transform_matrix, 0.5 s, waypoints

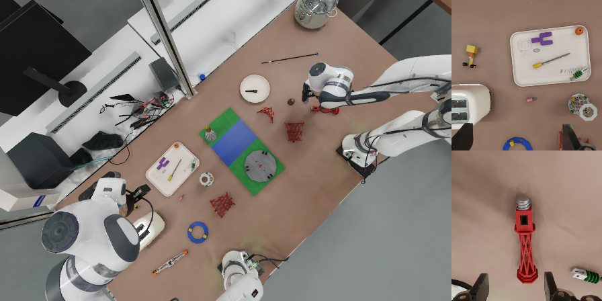R 329 -528 126, -44 -32 -84, 63 -78 -3, 57. L 570 507 489, 10 4 -99, -1 -100 -4, 84. Camera 409 205 1181, 10 -9 -99, -68 -74 0
right matrix: 0.645 0.626 -0.439 0.329 0.538 -0.779 -0.322 -0.528 -0.543 -0.028 -0.839 0.126; gripper: 0.057
left matrix: 0.994 -0.006 0.105 0.570 -0.010 -0.999 0.043 0.507 0.105 -0.044 -0.994 0.489; gripper: 0.084

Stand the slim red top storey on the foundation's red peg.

right matrix: 0.652 0.634 -0.416 0.327 0.536 -0.773 -0.339 -0.535 -0.537 -0.002 -0.844 0.120
